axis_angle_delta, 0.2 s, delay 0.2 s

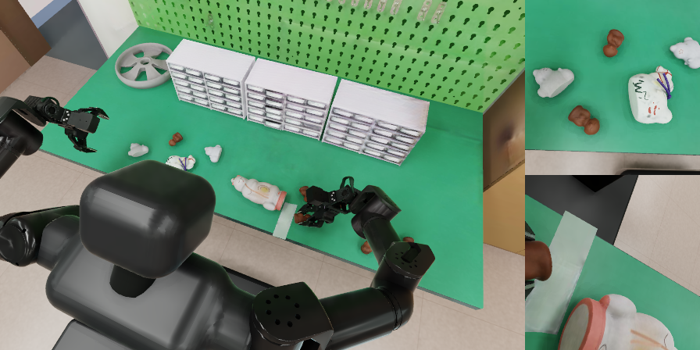R 406 -190 45, -26 59 -76, 91 41 0, 33. L 349 514 229, 35 -20 -91, -94 -9 -34, 107. Camera -16 -218 1040, 46 20 -87, 39 -92 0

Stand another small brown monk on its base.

right position: 0.8 -2.4 1.0; rotation: -0.68 -0.72 0.12 14.2; gripper: 0.0
left position: 0.0 0.0 0.0
